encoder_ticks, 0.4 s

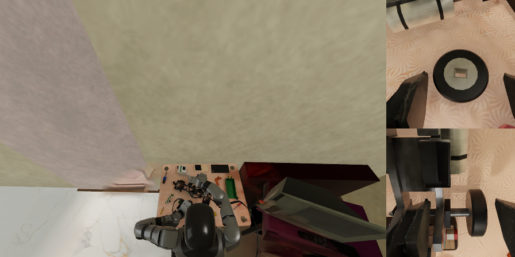R joints -90 -6 84 50 39 64 47, 315 -21 40, -1 0 -100, 94 -34 -1, 53. L joints -23 62 -73 -26 -50 7 34, 207 57 11, 63 -48 -61, -61 -79 -1, 61. Camera -55 50 1145, 64 0 -77, 2 -100 2
1024,1984,3005,2619,2490,2780,2578,53,1782,2758,1219,1747,1481,2122,2431,61

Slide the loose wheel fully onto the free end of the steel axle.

1028,1982,3008,2614,2490,2783,2575,52,1777,2760,1225,1750,1473,2122,2427,62
